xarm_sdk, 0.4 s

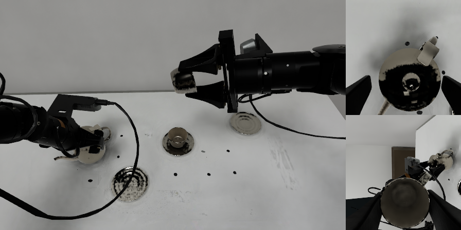R 403 -33 291, 24 94 -22, 3 -24 -97, 55. L 431 236 72, 43 -6 -90, -16 -99 -1, 99. Camera 86 -3 538, 68 0 -73, -2 -100 -2
right.set_servo_cartesian([402.5, -32.8, 291.2, -103.0, -5.2, -13.3])
right.set_gripper_position(470)
left.set_servo_cartesian([430.8, 236.2, 72.1, -179.6, -25.8, -9.2])
left.set_gripper_position(840)

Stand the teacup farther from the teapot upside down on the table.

right.set_servo_cartesian([402.5, -32.9, 291.0, -103.1, -5.3, -13.3])
right.set_gripper_position(324)
left.set_servo_cartesian([396.0, 219.5, 123.8, -190.7, -20.9, 4.3])
left.set_gripper_position(666)
